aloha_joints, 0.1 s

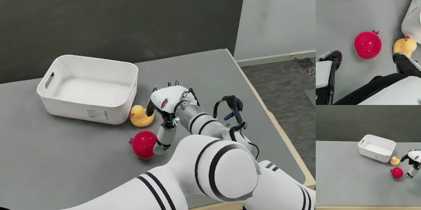R joints -37 -50 -70 125 1 -22 49, 358 13 97, 15 28 -95, 99 1 16, 95, tips 28 8 154, 26 131 164, 3 66 88, -17 69 82, -37 70 77. Camera -287 144 861, 69 -15 -71, -21 -98 0
[-0.640, -0.870, -1.217, 2.179, 0.021, -0.377, 0.863, 1.00, 0.028, 0.008, 0.154, 0.026, 0.131, 0.164, 0.003, 0.066, 0.088, -0.017, 0.069, 0.082, -0.037, 0.070, 0.077]

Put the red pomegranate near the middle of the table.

[-0.581, -0.926, -1.287, 2.112, -0.026, -0.340, 0.836, 1.00, 0.028, 0.008, 0.154, 0.026, 0.131, 0.164, 0.003, 0.066, 0.088, -0.017, 0.069, 0.082, -0.037, 0.070, 0.077]
